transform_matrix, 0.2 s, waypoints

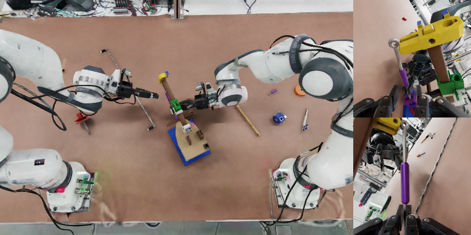R 318 37 83, -10 97 -21, 59 -11 -80, 6. L 354 121 141, -6 -94 -35, -54 -26 80, 28. Camera -85 18 1042, 34 0 -94, -1 -100 -1
right matrix: 0.798 0.594 -0.099 0.318 0.206 -0.115 0.972 0.037 0.566 -0.796 -0.214 0.083; gripper: 0.006
left matrix: 0.841 -0.537 -0.063 0.354 -0.236 -0.260 -0.936 0.121 0.486 0.803 -0.346 0.141; gripper: 0.028

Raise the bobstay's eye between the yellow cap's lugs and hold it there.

right matrix: 0.777 0.621 -0.102 0.315 0.219 -0.114 0.969 0.034 0.590 -0.776 -0.224 0.081; gripper: 0.000
left matrix: 0.842 -0.537 -0.062 0.354 -0.236 -0.262 -0.936 0.121 0.486 0.802 -0.347 0.141
